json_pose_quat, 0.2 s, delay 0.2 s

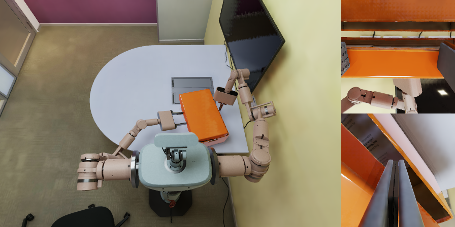R 502 -383 199, -20 6 -98, -39 -92 3, 0. L 435 -98 185, 21 -96 -21, 98 21 0, 81. Camera -176 35 1413, 47 -3 -88, -3 -100 1
{"right": {"position": [0.502, -0.383, 0.199], "rotation": [0.009, -0.974, 0.200, 0.107], "gripper": 0.000}, "left": {"position": [0.435, -0.098, 0.185], "rotation": [0.491, 0.488, 0.604, -0.395], "gripper": 0.081}}

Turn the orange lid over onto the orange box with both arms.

{"right": {"position": [0.502, -0.387, 0.198], "rotation": [0.010, -0.979, 0.178, 0.100]}, "left": {"position": [0.435, -0.114, 0.187], "rotation": [0.493, 0.484, 0.606, -0.393], "gripper": 0.082}}
